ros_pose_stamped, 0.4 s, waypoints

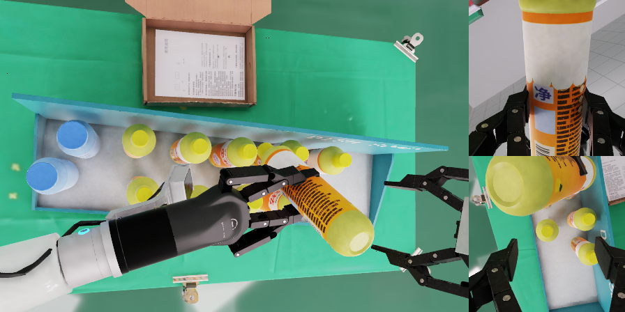R 399 -118 472, 9 35 -93, 96 -27 -1, 72. L 430 -50 411, 22 -98 0, 84 19 50, 45. Camera 464 180 889, 2 -26 -96, -3 -96 26
right_pose: {position: {x: 0.3989, y: -0.1184, z: 0.4721}, orientation: {x: -0.784, y: -0.593, z: -0.144, w: 0.115}}
right_gripper: {position: 0.0717}
left_pose: {position: {x: 0.4296, y: -0.0496, z: 0.4106}, orientation: {x: 0.569, y: 0.420, z: -0.283, w: 0.648}}
left_gripper: {position: 0.0449}

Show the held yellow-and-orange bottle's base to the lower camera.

right_pose: {position: {x: 0.4048, y: -0.1226, z: 0.4721}, orientation: {x: -0.787, y: -0.590, z: -0.146, w: 0.109}}
right_gripper: {position: 0.0715}
left_pose: {position: {x: 0.4284, y: -0.0490, z: 0.4110}, orientation: {x: 0.570, y: 0.421, z: -0.284, w: 0.646}}
left_gripper: {position: 0.0317}
